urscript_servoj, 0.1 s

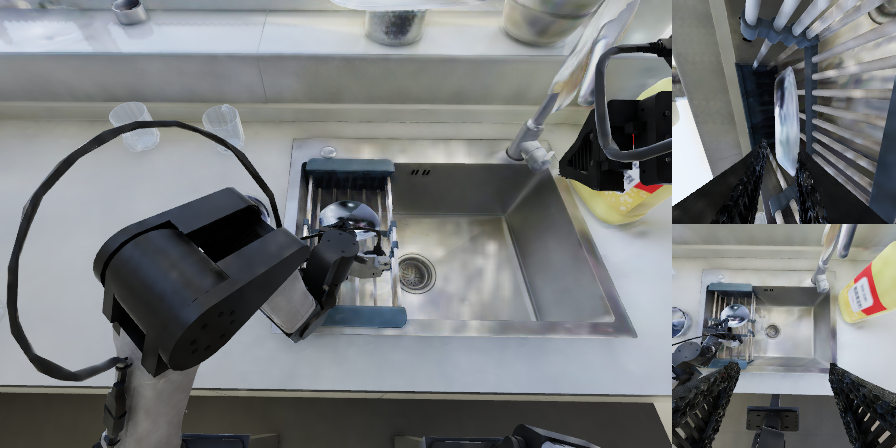R joints -13 76 100 -85 -6 -11, 270 -270 311, 49 1 -87, 0 -100 -1, 94. L joints -40 126 40 59 -25 79, 391 -8 -21, 88 -20 -43, -41 11 -90, 30. Camera 55 1 548, 52 1 -85, 1 -100 0
servoj([-0.2249, 1.3229, 1.7445, -1.4853, -0.1109, -0.1973]) # right
rq_move(0) # right
servoj([-0.6940, 2.2018, 0.6949, 1.0305, -0.4434, 1.3813]) # left
rq_move(174) # left

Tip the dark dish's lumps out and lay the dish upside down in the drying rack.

servoj([-0.6833, 2.2454, 0.7362, 0.9276, -0.3899, 1.3442]) # left
rq_move(140) # left
